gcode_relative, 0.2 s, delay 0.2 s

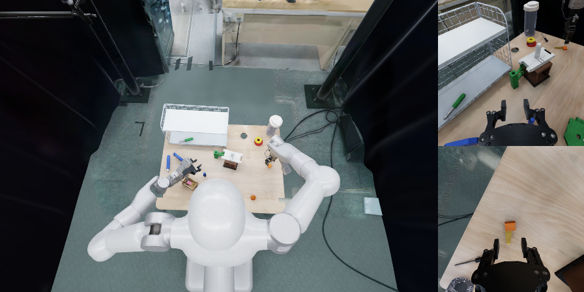R 441 -311 66, -6 -4 -100, -54 84 0, 41. L 378 142 180, 64 -60 -48, -70 -71 -5, 33. Camera -17 -4 1415, 38 2 -92, 3 -100 -1

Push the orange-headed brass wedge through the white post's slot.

T1 G91 G1 X1.0 Y-0.6 Z1.1 A-0.3 B-0.1 C0.1 S40.5
T2 G91 G1 X-0.3 Y0.2 Z-0.3 A0.0 B0.0 C0.0 S33.4
